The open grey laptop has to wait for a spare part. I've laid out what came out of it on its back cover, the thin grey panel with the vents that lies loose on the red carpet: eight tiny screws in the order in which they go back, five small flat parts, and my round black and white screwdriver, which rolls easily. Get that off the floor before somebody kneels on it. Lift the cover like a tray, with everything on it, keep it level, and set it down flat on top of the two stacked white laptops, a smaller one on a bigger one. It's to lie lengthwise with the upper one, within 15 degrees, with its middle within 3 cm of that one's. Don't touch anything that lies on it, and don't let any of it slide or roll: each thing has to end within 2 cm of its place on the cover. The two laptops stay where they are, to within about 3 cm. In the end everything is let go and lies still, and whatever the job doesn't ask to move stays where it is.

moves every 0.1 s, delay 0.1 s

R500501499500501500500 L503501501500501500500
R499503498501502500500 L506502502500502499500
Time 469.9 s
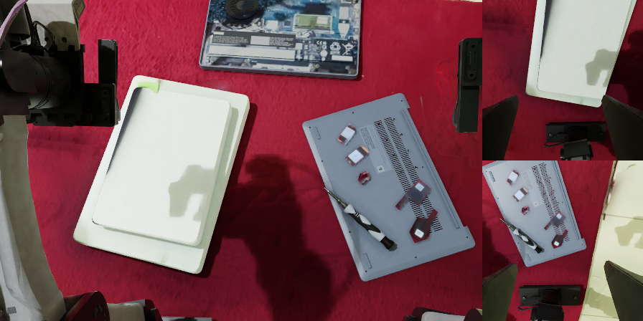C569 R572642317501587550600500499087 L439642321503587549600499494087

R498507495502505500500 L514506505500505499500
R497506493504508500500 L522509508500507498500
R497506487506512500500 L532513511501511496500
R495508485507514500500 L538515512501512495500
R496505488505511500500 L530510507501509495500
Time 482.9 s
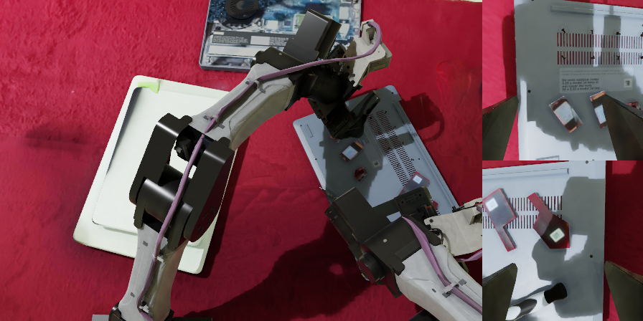C569 R558702294556570545538526411087 L538703343574568504533469411088

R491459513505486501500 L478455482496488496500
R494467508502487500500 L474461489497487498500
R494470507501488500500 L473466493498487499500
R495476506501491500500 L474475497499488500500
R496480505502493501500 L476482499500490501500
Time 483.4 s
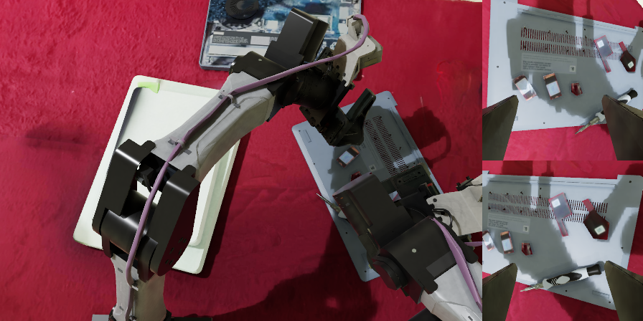C569 R556692297548569554549531418087 L534691337576564507538464415088

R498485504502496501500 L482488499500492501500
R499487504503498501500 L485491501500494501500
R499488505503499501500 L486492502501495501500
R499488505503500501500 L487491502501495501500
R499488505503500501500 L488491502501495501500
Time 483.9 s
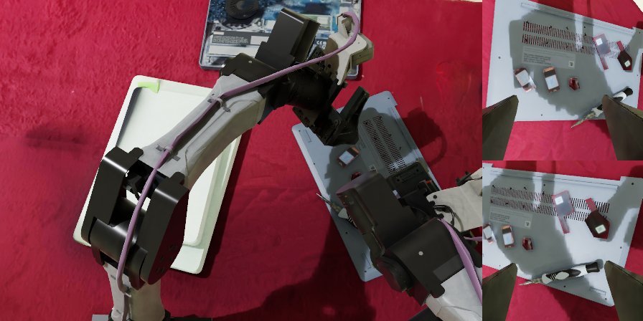C569 R555690297545570556553529420087 L531689336576564509541463417088

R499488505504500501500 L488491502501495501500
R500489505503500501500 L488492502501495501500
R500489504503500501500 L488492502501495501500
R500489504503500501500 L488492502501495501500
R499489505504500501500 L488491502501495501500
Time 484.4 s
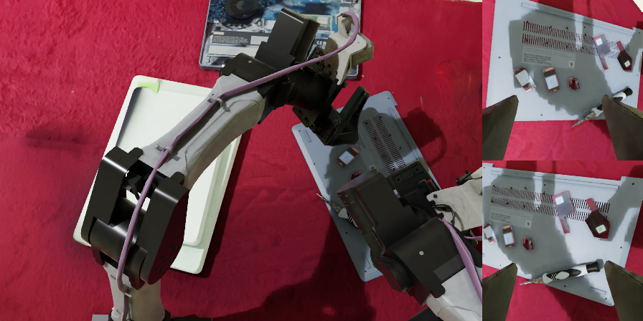C569 R555690298545570556553529420087 L531689336576564509541463417088

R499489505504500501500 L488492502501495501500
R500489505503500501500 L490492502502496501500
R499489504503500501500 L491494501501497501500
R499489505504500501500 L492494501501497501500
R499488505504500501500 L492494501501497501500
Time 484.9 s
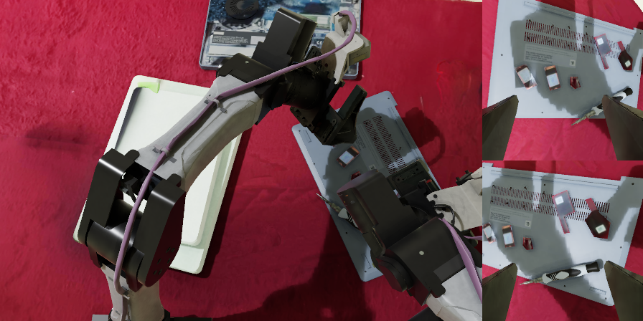C569 R555690297545570555553529420087 L530689337576565510543463417088

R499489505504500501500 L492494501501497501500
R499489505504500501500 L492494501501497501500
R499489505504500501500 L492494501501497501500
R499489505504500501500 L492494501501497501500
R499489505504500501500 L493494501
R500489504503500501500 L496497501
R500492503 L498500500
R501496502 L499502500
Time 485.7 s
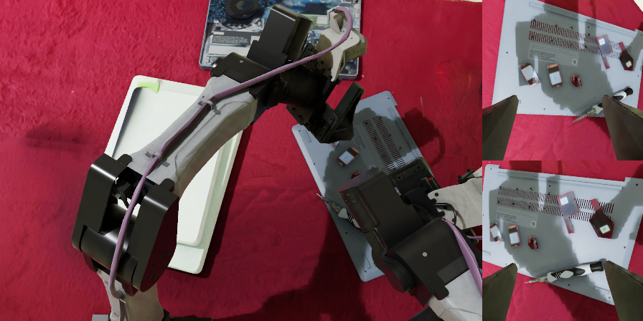C569 R555688298544569557553532421087 L529687337575565513545465418088

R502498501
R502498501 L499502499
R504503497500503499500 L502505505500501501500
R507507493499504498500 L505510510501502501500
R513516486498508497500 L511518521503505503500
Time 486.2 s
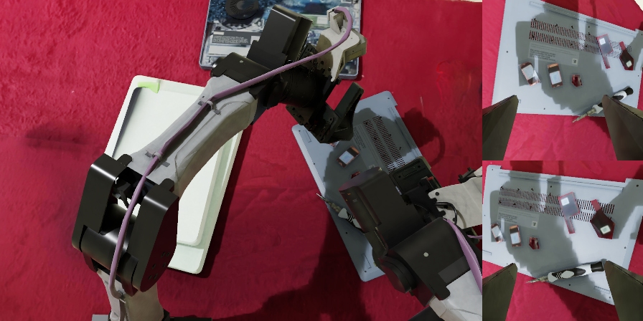C569 R555688298544569557553531421087 L529687337575565513545465418088

R517524481497511496500 L517526531505508504500
R515524483497510496500 L515526527504507504500
R513524486498510497500 L513527522504508504500
R512524487499509496500 L513523520505508503500
R512525486498508496500 L514522521506508502500
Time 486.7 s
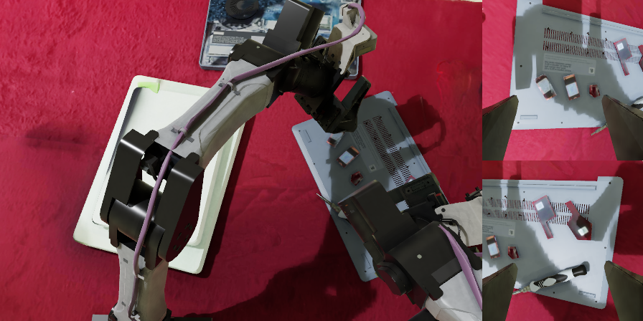C569 R559694293552570549544528415087 L532694345573567511541469415088

R510520489498507496500 L511521516504507503500
R509518491498506496500 L510521512503506503500
R508517492498505496500 L509518510503505502500
R507517492498504496500 L508517509503504501500
R506516493498503496500 L507517509503504501500
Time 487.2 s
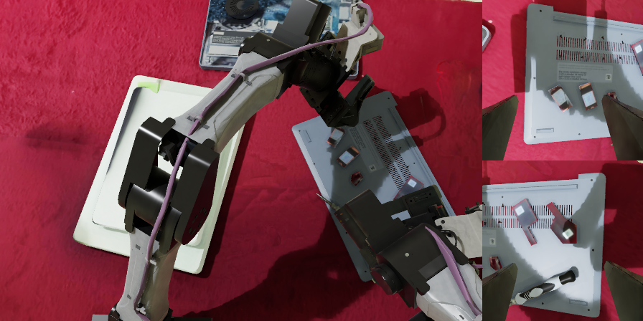C569 R561700290556570544538525411087 L534699349572569510538473411088

R506515493498503496500 L508517509503504501500
R506512494499502497500 L508515508502504501500
R505511496500502497500 L508515507502503501500
R504512496500502497500 L507515506502503501500
R504511497499501497500 L507514505501503501500
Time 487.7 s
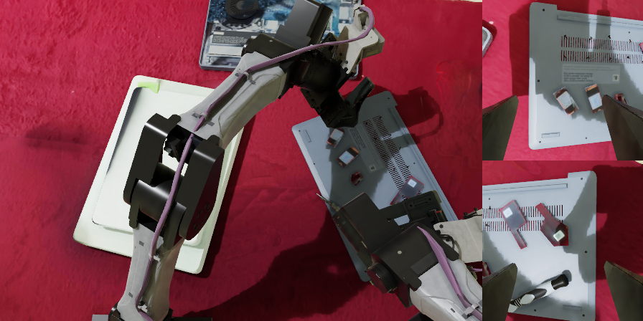C569 R562703288559570541536523409087 L535702351572569509536475410088

R504509496499501497500 L507514504
R504507496 L507512504
R504506496 L507510504
R504506496499500497500 L507509504
R504506496499500497500 L506510503
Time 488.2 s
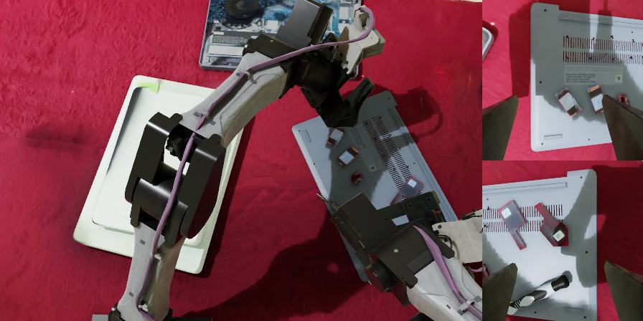C569 R562704288559570540535523409087 L535702351572569509536475410088

R504506496499500497500 L506511503
R504506496499500497500 L506512502
R504506496499500497500 L506511502
R504506496499500497500 L506511502
R503505497 L506511502
R502502498 L506511502
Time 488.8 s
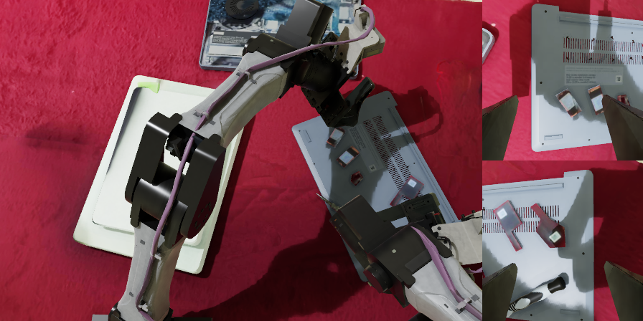C569 R562705287560569540535521409087 L535702351572569509536476410088

R501501499 L506511502
L505510501
L505506500
L504501500
L504498500
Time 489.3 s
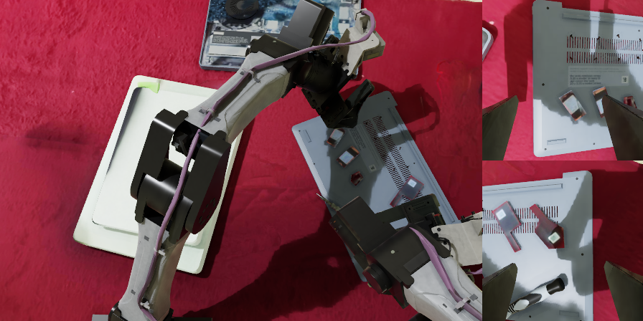C569 R563705287561569540535522409087 L535705352571570508535475410088

L504499499
L504499499
L504499499
L504499499
L504499499
L504499499
L504500499
L504500499
L503500498
L503500498
L503501498
R500505501 L502511493499501500500
R500511502500501499500 L501522488497501501500
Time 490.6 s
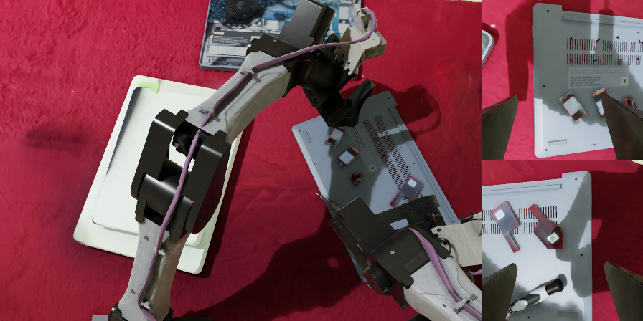C569 R563706287561569540535522409087 L536705353571569509535476409088

R499517503500502499500 L501529485496501501500
R499520503500503499500 L501534483495501501500
R499519502 L502531485496501501500
R500517502501502499500 L501529485495500501500
R499512500501502500500 L499527486494500502500
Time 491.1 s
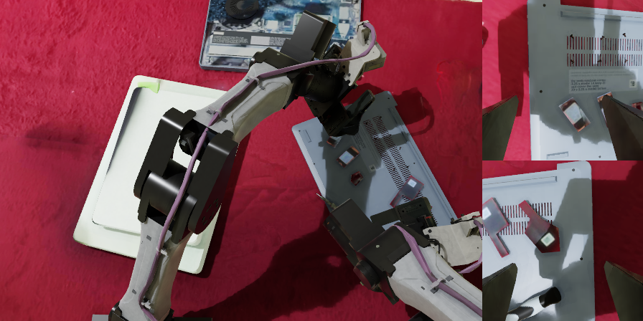C569 R562714288563568538534520408087 L537712351572569508533477409088

R499508499500502501500 L497526486493499503500
R498505500 L495524487493499503500
R498505500 L495522487494499503500
R498505499499501502500 L495524486494498503500
R498506498499501503500 L493527486493498504500
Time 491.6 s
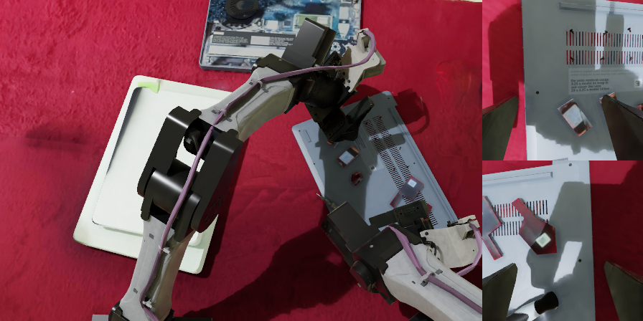C569 R562716288564567537533520408087 L537715350572569508533476409087

R497508497498501503500 L492530484492498505500
R497509496498501503500 L491532482491498505500
R497509496498501504500 L491532482491498505500
R497508497498502504500 L491532482491498505500
R497508496498502504500 L491532482491498506500
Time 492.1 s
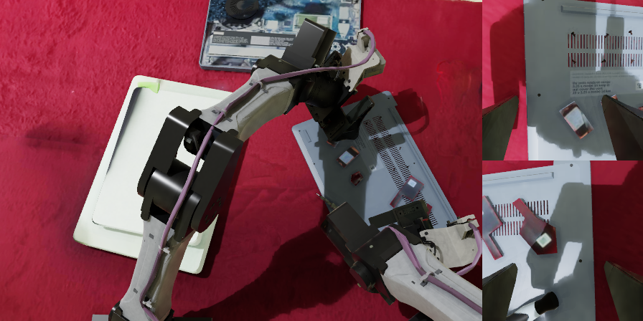C569 R562716288564567538534519408087 L537715350572569508533476409087

R497508496498502504500 L490532482491498506500
R497508497499502504500 L490532482491498506500
R497508496498502504500 L490532482491498506500
R497508496498502504500 L490532482491498506500
R497508496498502504500 L491532482491498506500
R493504504499502506500 L493527479491499505500
R488500511500502507500 L496521476492499505500
R485498516502502508500 L499522469490500504500
R484497519505503509500 L502522463489501503500
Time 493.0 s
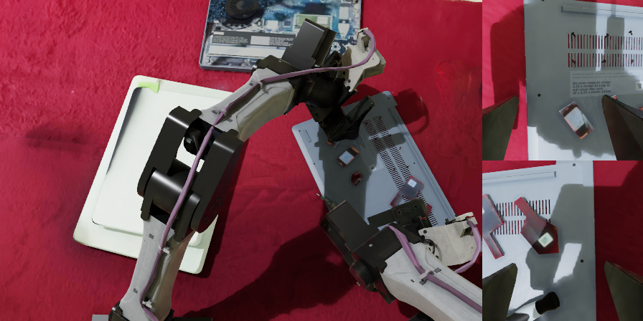C569 R562716289564567538535518408087 L537715350572569509533477409087

R486497516505503509500 L502522463488501503500
R487497514504503508500 L503522461486502502500
R487495515505504508500 L504521460485502502500
R486494517506504509500 L505521458484503501500
R485493519508504510500 L507521456484503501500
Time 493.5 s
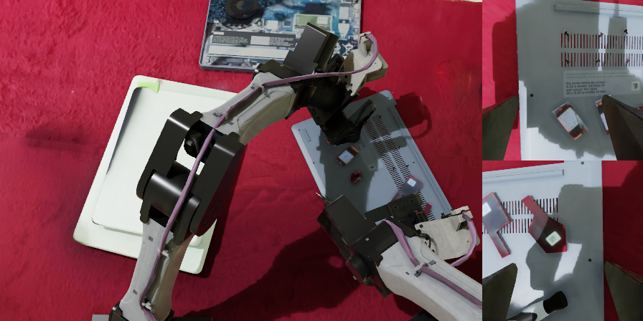C569 R561716290564567538535519408087 L538715349572569509533478408087

R485493519508504510500 L507521456484503500500
R485492520509504510500 L509521454483504500500
R484491522510505510500 L510521451482504500500
R483490523511505510500 L511520449481505499500
R483490523511505510500 L511520449481505500500
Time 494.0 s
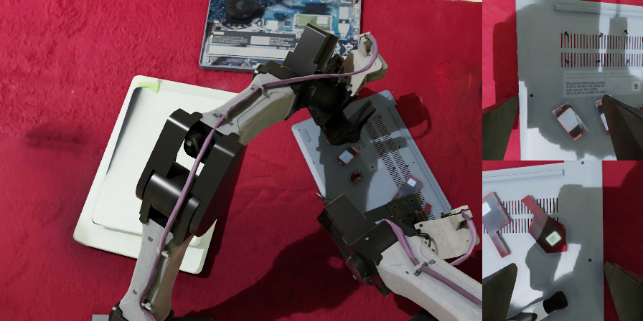C569 R561716291564567538536518408087 L538715349572569510533478408088

R484490523511505511500 L511520449481505500500
R484490523511505511500 L511520449481505499500
R484490523511505511500 L511520450481505499500
R484490523511505511500 L511520449481505499500
R484490523511505511500 L511520449481505499500
R484490523511505511500 L511520449481505499500
R484490523511505511500 L511520449481505500500
R483487525513505511500 L516509451482506497500
R482483527514505511500 L521498454484507494500
R482483527514505511500 L521498454484508494500
R482480528516506511500 L523490457486508493500
R483478529517506511500 L525483459487508491500
R484476530517506511500 L527478461488509490500
R484475530518506510500 L528474462489509490500
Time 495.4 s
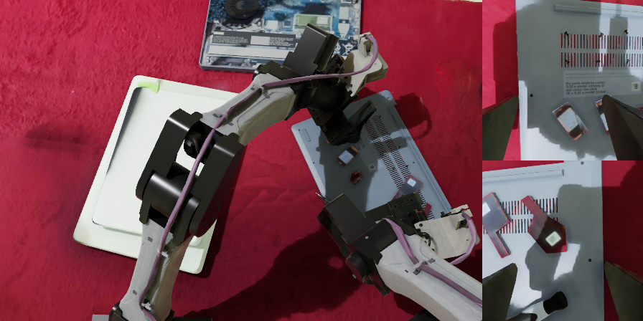C569 R561716291564567537535518408087 L538715349571569510534478408088

R484474531518506510500 L529473463489509489500
R485472531518506510500 L529470463489509489500
R486469531518505509500 L529467463490509488500
R486467530517505509500 L529466462490510488500
R486467530517505509500 L528465462490510488500
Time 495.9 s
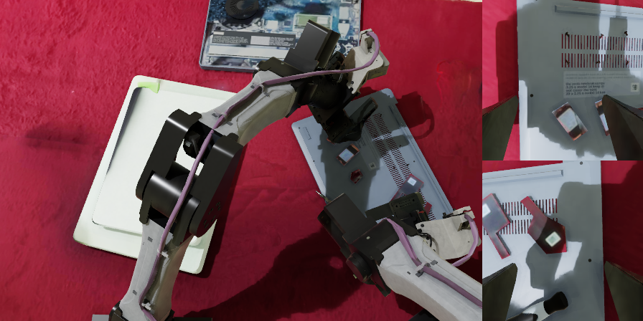C569 R561715291563568537534520408087 L538714349571569510534478409088

R486468530517504509500 L528464462490510488500
R486469530517504509500 L528464462490510488500
R486471530517504508500 L528466462490510488500
R486473530516504508500 L528468462490510488500
R486474529516504508500 L528470461490510488500
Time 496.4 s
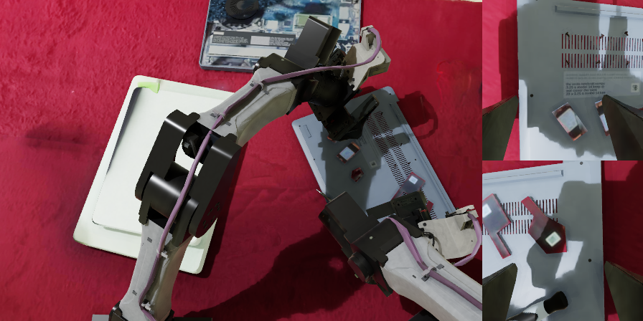C569 R561713291563568538533520408087 L538712349571570510534478409088

R486474529516504508500 L528470461490510488500
R486474529516504508500 L528471461490510488500
R486475529516504508500 L528471461490510488500
R486475529516504508500 L528471461490510488500
R486475529516504508500 L528471461490510488500
R486476529515503508500 L525477457489509489500
R486478528515502508500 L522482453487509489500
R487481526513500507500 L517484453486507490500
R489483524512499506500 L514484455486505490500
R488482524512497506500 L511482455486504490500
R489480524512496506500 L510480454486503490500
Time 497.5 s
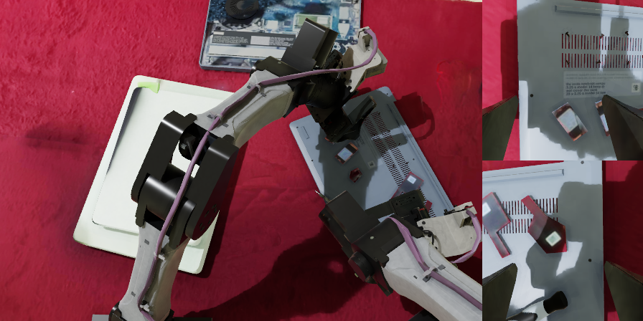C569 R561713291562568539536519409087 L536712349571569511536478409088

R485472527513495508500 L509476454486502489500
R482464531514494509500 L509472454486501489500
R482461530513493509500 L508468454486501489500
R482458529512493509500 L507466455487500489500
R481454529512492510500 L507464455487500489500
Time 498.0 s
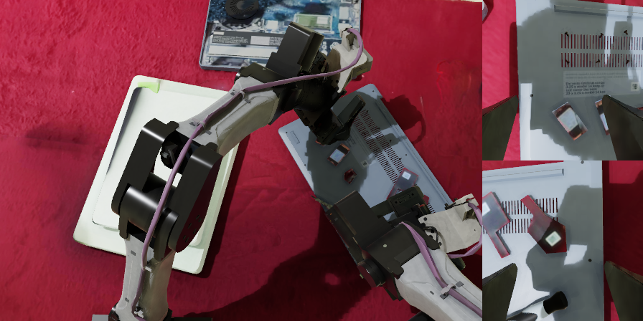C569 R560710292558569544545518413087 L530708347570570518544478413088

R480452528511492511500 L506464454486500489500
R480452526511491511500 L508464454486501489500
R479452525511491511500 L508464455486501489500
R479454524511492512500 L510466456487502488500
R479454523511493512500 L512468456488502488500
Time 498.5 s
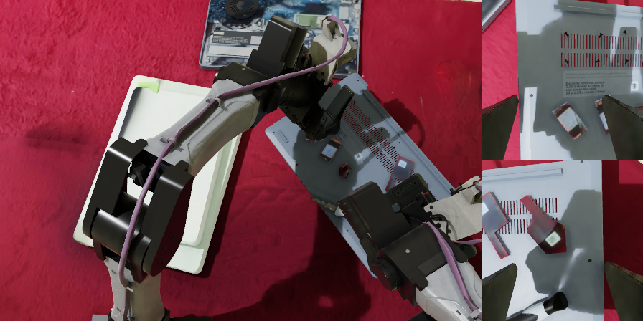C569 R560700295552569551556518419087 L523697346567569526554478419088

R479457522510494513500 L514471456488503488500
R479460521510495513500 L516473457487504488500
R479465520511496514500 L518478458487506488500
R479468519511497514500 L520481458488508488500
R480471519511498515500 L523484459488509488500
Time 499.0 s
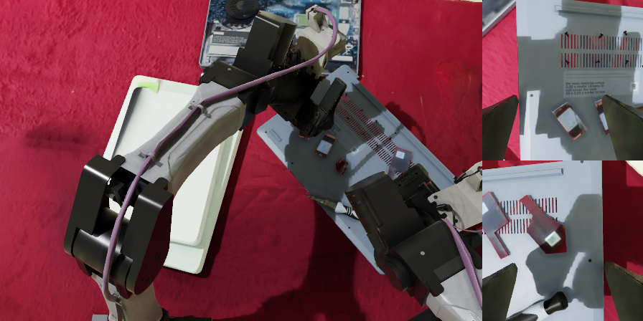C569 R560694296549569554560518422087 L520692345566569530559477423088

R479473519511499515500 L523485459488509488500
R479474518511500514500 L524486459488509488500
R479474518511500514500 L524486460489510488500
R479474519511500514500 L524486460489510488500
R479474519511500514500 L524486460489510488500
R479474519511500514500 L524486460489510488500
R479474518511500514500 L524486460489510488500
R478477518510498514500 L523484462490509488500
R477480518509497514500 L521482465491507488500
R477485517507494513500 L516483465491505488500
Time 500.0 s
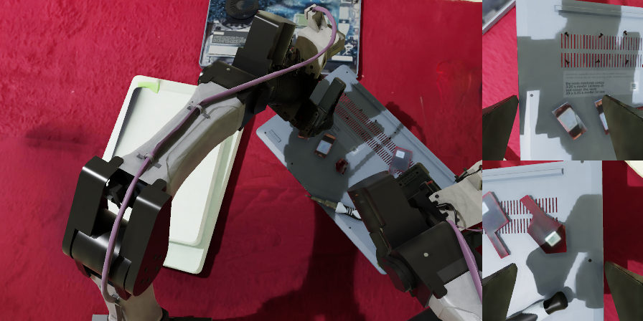C569 R560693296548569554561518423087 L520691345565569531560477423088

R476490515505491513500 L511484464491502488500
R474490516505488513500 L507486463491500488500
R472490516504485512500 L504487462490498488500
R469489517504482513500 L500488461490496488500
R466489518504479513500 L498488461490494487500
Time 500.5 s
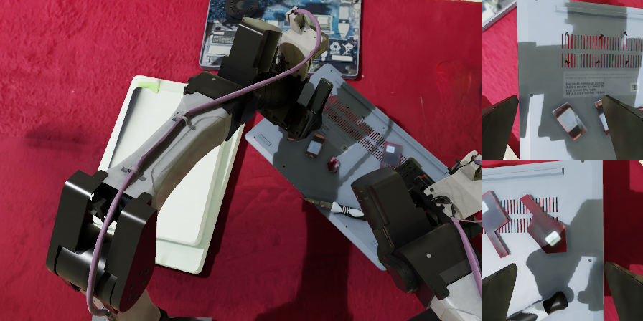C569 R557693300541569559570518431087 L512691343561569539569478431088

R463490518503476513500 L497489460490493487500
R460490519502474513500 L496490460491491486500
R457490519502472513500 L495491460491490486500
R453490520502470514500 L494491461491489486500
R449484522504468515500 L494492463492489486500
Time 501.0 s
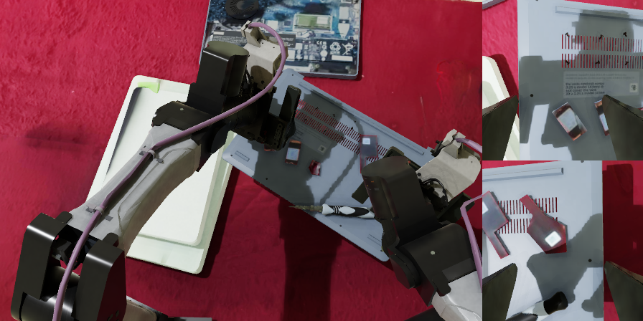C569 R553693307526570567583519448087 L498690338550569552583478449088

R446476524505467515500 L494492464493488485500
R443475524505466515500 L495494464493488485500
R441472524506465516500 L495495465493487485500
R439469525507465517500 L495495467494486485500
R438467524507465517500 L496495468495486485500
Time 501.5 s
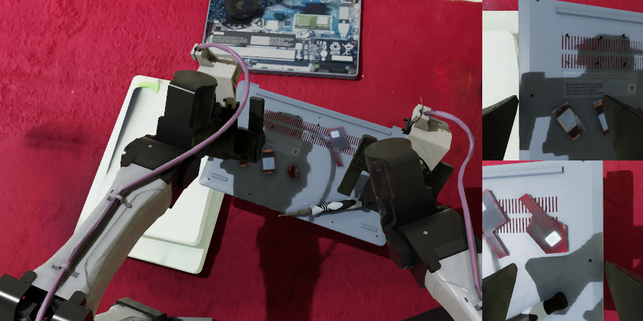C569 R545695315507571570594519472087 L485690332535569564594477473088

R436468522506464517500 L496496469495486485500
R435468521505464517500 L497497471496486485500
R433469519505464517500 L497497473497485485500
R431469518505463517500 L497497475497484485500
R429469515505463517500 L497497477498483485500
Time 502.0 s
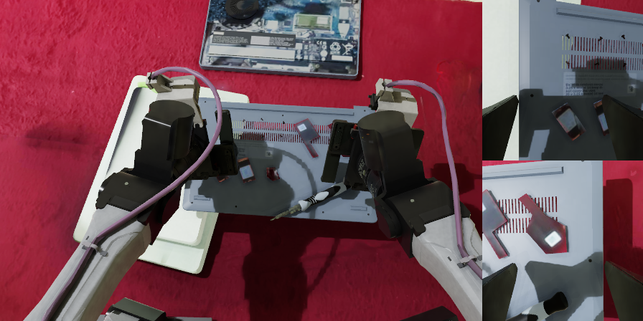C569 R536695324490571569598519495087 L473690325518569570597477497088

R426469512504462517500 L497497479499483485500
R425470510503462517500 L498498479500483485500
R424470508503461517500 L499498481501482485500
R423471506503461517500 L500498482502482485500
R423471504502461517500 L501498484502482486500
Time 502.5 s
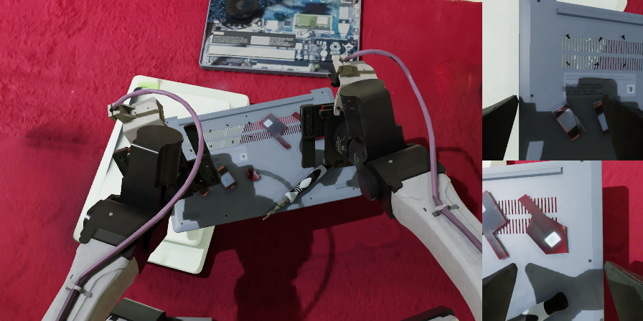C569 R524695333471572564596519521087 L463690317498569572594477524088

R423473500501462517500 L501497485503481486500
R423474496499462517500 L501497487504481486500
R422475493499462516500 L501495489506480486500
R422475492498462516500 L501493492507479486500
R422476490498462516500 L501489496509478486500
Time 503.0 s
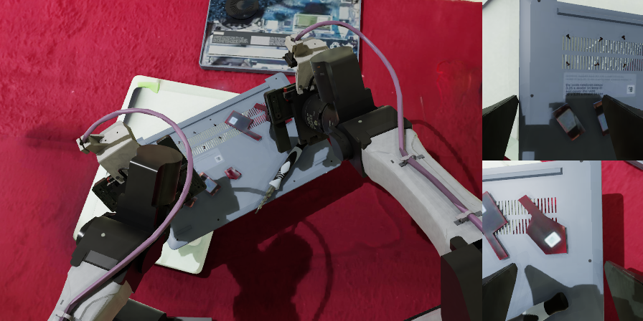C569 R508695343454571552585520549087 L455690309477569568582477552088

R422477488497462516500 L501484499511477485500
R423477485497462516500 L500484500511477486500
R423477483496463516500 L500484502511476487500
R424477482496464516500 L500483505513476488500
R425478481496464515500 L499483506514476489500
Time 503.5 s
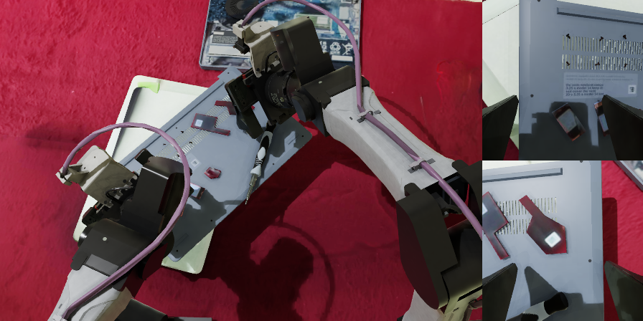C569 R491694350441572537568520570087 L449690303459570559565477572088

R427480478495465515500 L499483508515476489500
R428481476495466515500 L499484509515476490500
R432482474494468515500 L499485511515478491500
R437482472494470515500 L500485512516480492500
R446482469493474515500 L502485514516484493500
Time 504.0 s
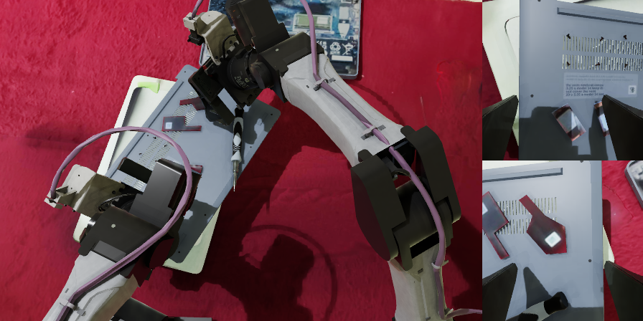C569 R475695355434572522550520584087 L445692299447571546546478586088

R450483467492477514500 L502485515516486494500
R453483467492478514500 L502485516515488495500
R453485466491479514500 L502485516515489496500
R457485464490481513500 L502485516515491496500
R460485464490482513500 L502484516515492496500
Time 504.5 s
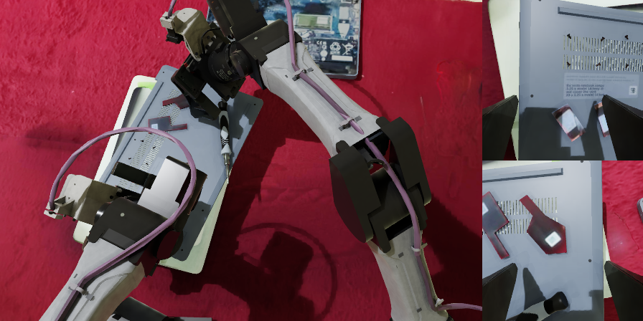C569 R468696357432571516541519589087 L444693298443571541536477590088

R460485463490482513500 L501484516514492497500
R459486462490482513500 L500485516514491497500
R461486462489483513500 L501485516513492498500
R462486462489484512500 L500485517514493498500
R463486462489484512500 L500485517514493498500
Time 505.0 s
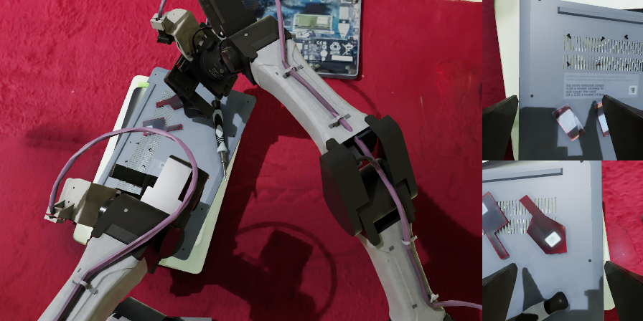C569 R465696358431571513537519591087 L444693298441571538532477592088

R465485462489485513500 L500484517514494498500
R466485462489485513500 L500484517514495498500
R467484461489486513500 L500484517514495498500
R468484461489486513500 L500484517514495498500
R468485461489486512500 L501484517514495498500
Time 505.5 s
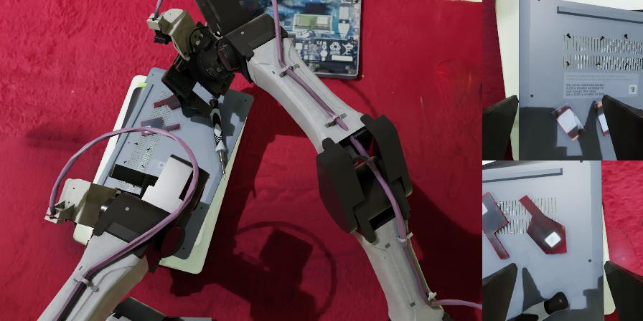C569 R465696358431571512536519591087 L444693298441571538532477592088

R469485460488486512500 L500484517514495498500
R468484461489486513500 L500484517514495498500
R468485461489486513500 L500484517514495498500
R468487461488486512500 L498490514512495499500
R469490460487486511500 L496497511509495499500
R466490460487485512500 L495501511509495499500
R464491459487484512500 L496504511508495499500
R463491458487484513500 L496505510508495499500
R462490458487484514500 L496505509508495498500
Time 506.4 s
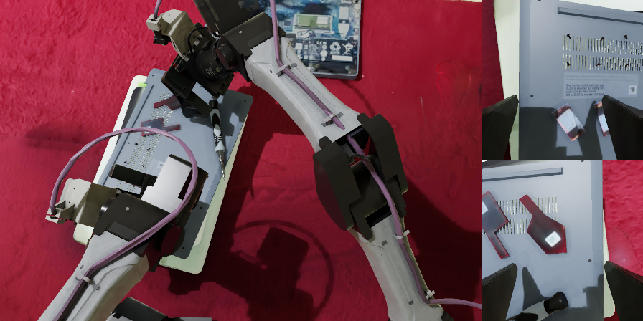C569 R464698358432572511535519592087 L443695298441571538531477592088

R465492456487484513500 L497504509509495498500
R466493455486485513500 L499502509509495498500
R468493455486485513500 L500500510509496498500
R470497453485486512500 L500499510509496498500
R470498453485486511500 L500499511510495498500
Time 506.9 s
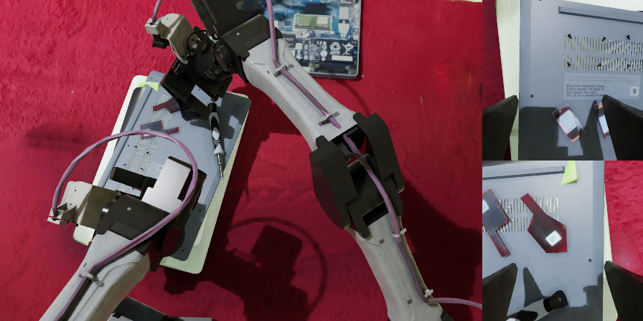C569 R463700358431572509533520592087 L442698298440571537531478593088

R471499452484486511500 L500500510509495497500
R472501452484487510500 L500501509509495497500
R473502452483487510500 L501501509509495497500
R473501452483487509500 L501500509509496497500
R473499453484487510500 L500499509509495497500
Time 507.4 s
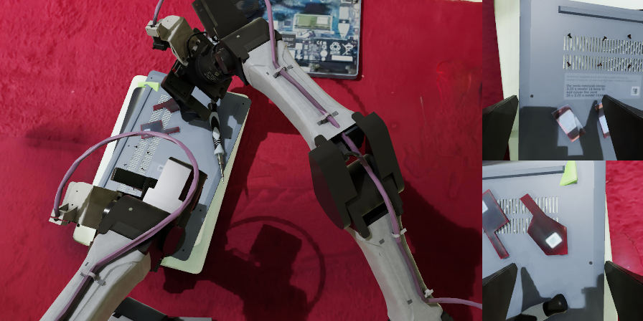C569 R463701358431572509533520592087 L442699298440572537530478593088

R472499453484487510500 L500498509509495497500
R473499453484487510500 L500498509509496497500
R473499453484487510500 L500498509509496497500
R473499453484487510500 L500497509509496497500
R473498453484487510500 L500497509509496497500
R473498453484487510500 L500497509509496497500
R478499467488490508500 L498498505507496498500
R483500481492492507500 L496500500505497500500
R490497493495494506500 L495501496504497500500
R498494505499497505500 L493502492502497501500
R500494508500498505500 L493503491502497501500
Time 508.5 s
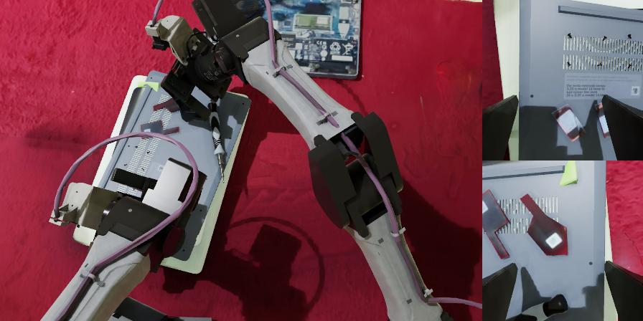C569 R463701358431572509533520592087 L442699298441572537530477593088

R502493511499498505500 L492503488501498502500
R501493513499497505500 L492503484
R503487515500497505500 L493491488503498501500
R506481514500497505500 L496480495505498500500
R507469510502497507500 L497476499506498500500
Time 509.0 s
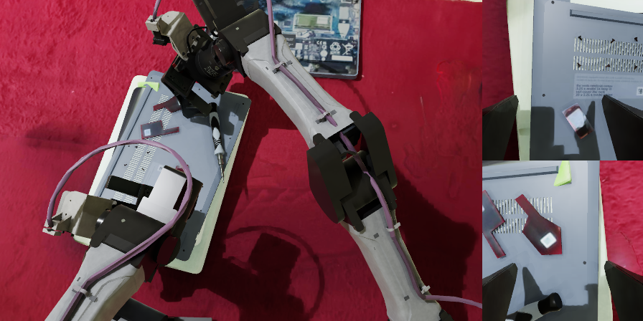C569 R464700360432573507533522592087 L440697294440572536529478593088

R508460507504497508500 L499475503506499500500
R510455503504497508500 L498478501505499501500
R509444503506497509500 L497479500504499501500
R505443505508497510500 L497484501505499501500
R510444502507497510500 L497483501504498501500
